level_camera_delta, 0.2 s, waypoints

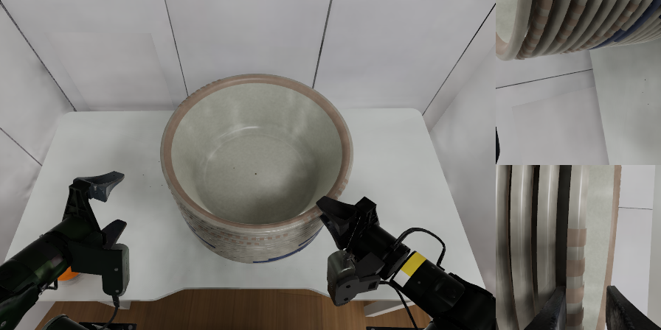R 120 476 203, -61 25 75, -16 -97 19, 20. L -229 490 219, 28 51 81, -18 86 -47, 99. Camera 804, -1 86 51, 100 1 0

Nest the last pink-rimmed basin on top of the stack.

R507501493499500499499 L500500500500500500501
